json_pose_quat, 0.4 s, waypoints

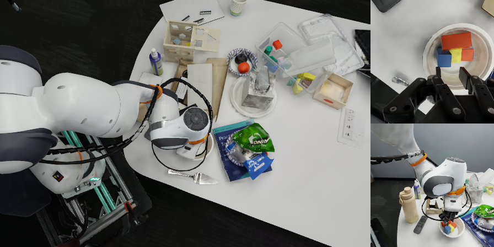R 408 -161 115, -1 1 -100, 99 -14 -1, 37. Camera 280 -306 1076, 15 23 -96, 84 -55 0
{"arm": {"position": [0.408, -0.161, 0.115], "rotation": [0.005, -0.755, -0.656, 0.000], "gripper": 0.037}}

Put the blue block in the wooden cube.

{"arm": {"position": [0.406, -0.155, 0.056], "rotation": [0.007, -0.754, -0.657, 0.004]}}
